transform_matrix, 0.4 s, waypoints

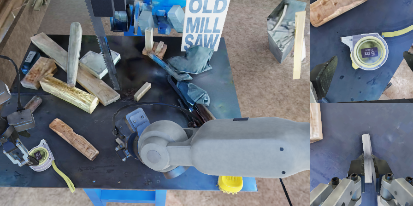R 529 183 14, 41 33 -85, 63 -77 0, 13. L 487 422 67, 10 -17 -98, -86 -51 0, 89. Camera 177 88 710, 59 1 -81, 1 -100 0
right matrix: 0.657 0.635 0.406 0.529 0.540 -0.773 0.334 0.183 0.526 0.000 -0.850 0.014; gripper: 0.013
left matrix: 0.502 -0.859 0.101 0.487 -0.842 -0.512 -0.168 0.422 0.196 -0.001 -0.981 0.067; gripper: 0.089

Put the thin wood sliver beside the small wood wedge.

right matrix: 0.661 0.626 0.413 0.531 0.533 -0.779 0.329 0.183 0.528 0.002 -0.849 0.015; gripper: 0.027
